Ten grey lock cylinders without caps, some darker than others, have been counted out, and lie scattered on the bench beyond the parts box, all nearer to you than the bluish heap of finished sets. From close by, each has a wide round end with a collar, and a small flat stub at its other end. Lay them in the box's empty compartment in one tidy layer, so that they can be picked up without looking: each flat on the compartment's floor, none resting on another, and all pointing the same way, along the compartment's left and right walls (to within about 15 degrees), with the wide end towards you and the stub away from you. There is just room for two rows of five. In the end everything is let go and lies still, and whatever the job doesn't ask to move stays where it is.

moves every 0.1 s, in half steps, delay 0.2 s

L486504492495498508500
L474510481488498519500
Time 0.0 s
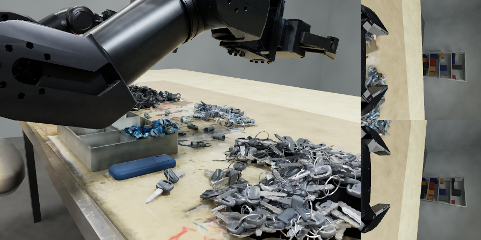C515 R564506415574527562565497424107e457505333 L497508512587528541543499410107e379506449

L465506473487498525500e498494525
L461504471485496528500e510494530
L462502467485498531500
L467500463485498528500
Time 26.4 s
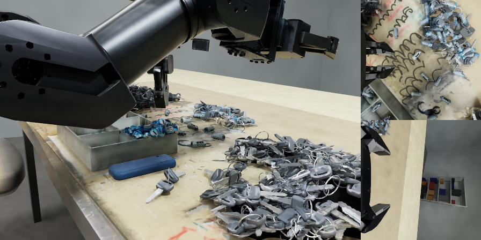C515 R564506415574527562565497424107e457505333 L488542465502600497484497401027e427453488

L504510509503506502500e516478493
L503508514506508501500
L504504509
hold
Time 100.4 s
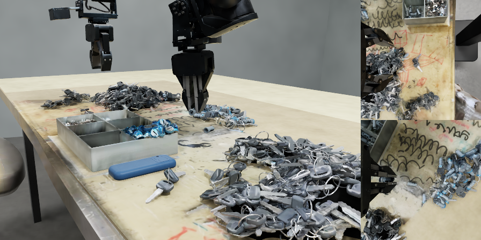C515 R507538434508600500585493448012e504466363 L443523492501600500446501584069e374429509

R454500483493514493490
R462498493495514492490e514470504
R458498495495520490490e513464513
R458496495495514490490
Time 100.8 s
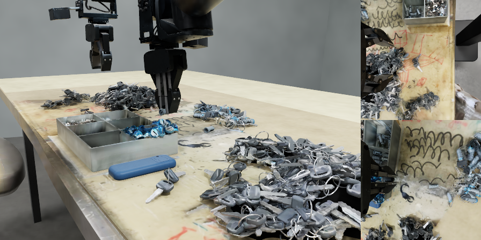C515 R493538428507599486569485429012e505465358 L443523492501600500446501584069e374429509

R478496498497506493490
R482500498498506496490
R482502498499510494490e506476518
R478502501499506494490e504474519
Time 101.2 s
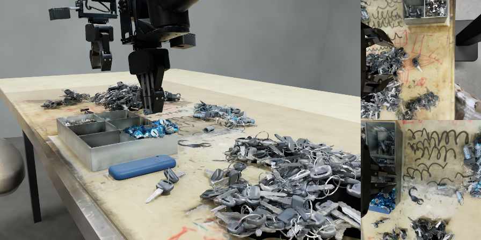C515 R485538427510598483561480423012e507462360 L443523492501600500446501584069e374429509

R488500500499504494490
R488500500499506497490
R488500500499506497490e503476518
R487502499499504497490e504468524
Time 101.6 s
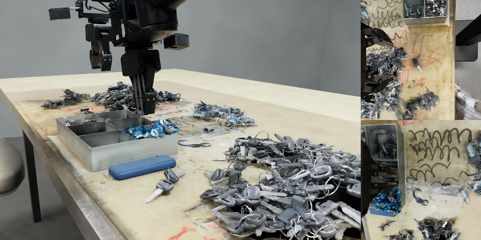C515 R481538427512598481556478420012e507458363 L443523492501600500446501584069e374429509

R496498500499502494490
R496498500498504496490
R497500501e500482514
Re503482511
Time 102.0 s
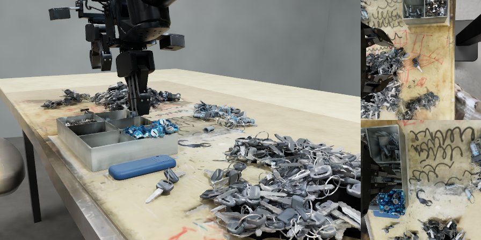C515 R478539427512597480553477418012e507455366 L443523492501600500446501584069e374429509

R508496503
R506498501
R504498500
hold
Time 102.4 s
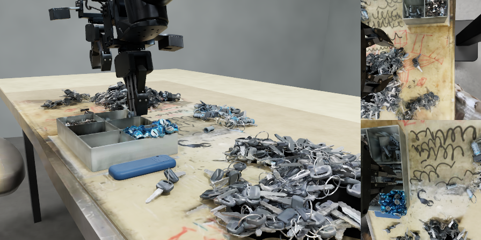C515 R478539427512597479552476418012e507454367 L443523492501600500446501584069e374429509

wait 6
R502516501
R502532501
R500542500
R498542499e492502516
R500534500e494496517
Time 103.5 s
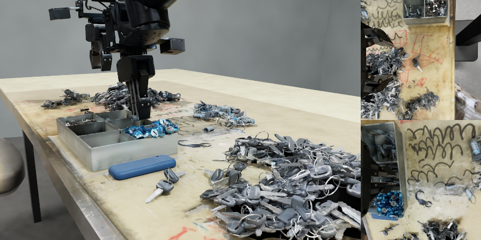C515 R479543428513597480552476418012e506454368 L443523492501600500446501584069e374429509

R508524503
R506520501
R501520498
R501516491
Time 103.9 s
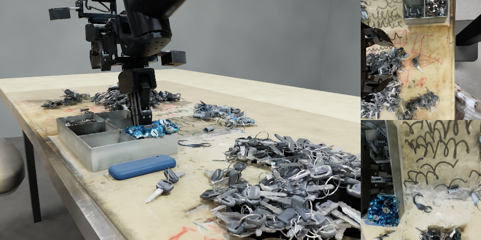C515 R480549428513597479552476418012e505455370 L443523492501600500446501584069e374429509

R503508488
R503500488
R502496489
R502496497500500500514
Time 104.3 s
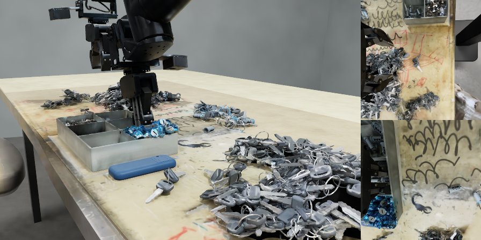C515 R480551426513597479552476418012e505456370 L443523492501600500446501584069e374429509

hold
hold
R500500500501500498493
R500500500501500498490
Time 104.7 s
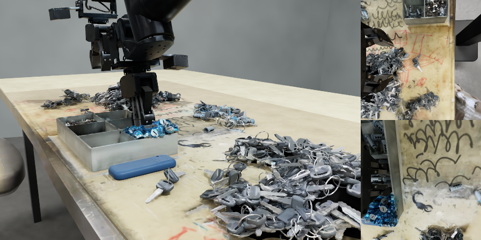C515 R481550425513597479552476418023e506455369 L443523492501600500446501584069e374429509

R498500499500500500493
hold
hold
hold
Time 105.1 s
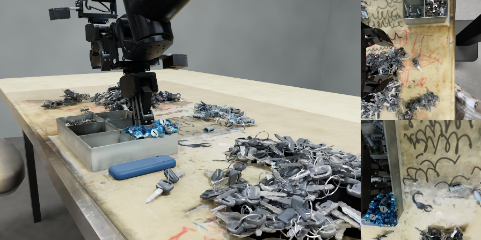C515 R481550426513597480552476418015e506455369 L443523492501600500446501584069e374429509

hold
R500488500
R500478500
R493454503
R485438502
R514448518505492503500
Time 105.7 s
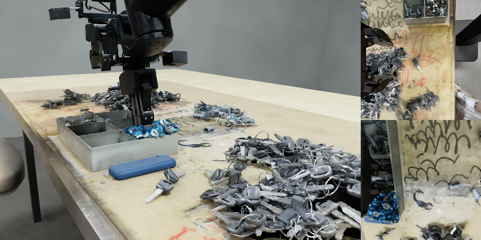C515 R480547425513597479552475418015e507454368 L443523492501600500446501584069e374429509

R549468531510486506500e513460494
R557480526508492503500e509468496
R559488523506492501506
R560496528507488507506
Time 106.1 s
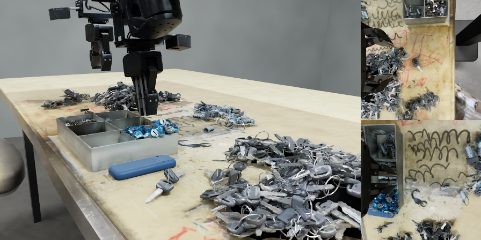C515 R484539428511598484558480421015e509448367 L443523492501600500446501584069e374429509

R565496529507492504505
R565496531508490503508
R563498535510486504507
R559496530510490504505e495510508
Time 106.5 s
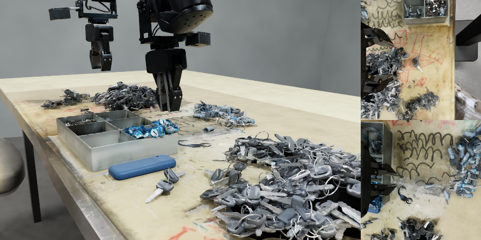C515 R495538433508599489565486425021e509445367 L443523492501600500446501584069e374429509

R559498530510490504500e492516514
R552506530508490505500
R550506526507490504500
R529504518503494502500
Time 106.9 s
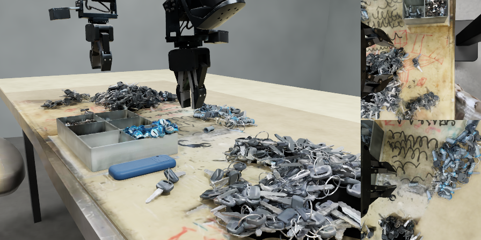C515 R508538439506600497572493431027e508445370 L443523492501600500446501584069e374429509

R521512511503496499500
R516520512504494500500
R515522507503494502500
R508520505501494503500
